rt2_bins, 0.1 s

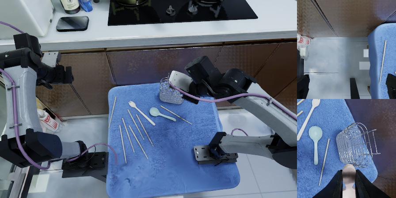R 201 -147 282, 56 28 -78, 80 -42 42, 14. L 274 357 296, 45 1 -89, 1 -100 -1, 90. Camera -186 10 840, 53 -2 -85, -6 -100 -1

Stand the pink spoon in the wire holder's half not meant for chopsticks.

0 142 121 134 147 129 112 255 128 128 128 128 128 128 0
